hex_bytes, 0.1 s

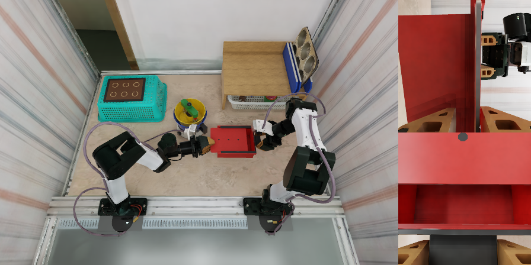R 238 811 407, -57 82 1, 3 1 100, 44. L 44 816 396, 98 1 19, 1 -100 2, 15. Camera 960, -1 88 48, 100 1 0

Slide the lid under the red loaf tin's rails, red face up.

800800800800800800FFF8107FF7DC800800800D4D
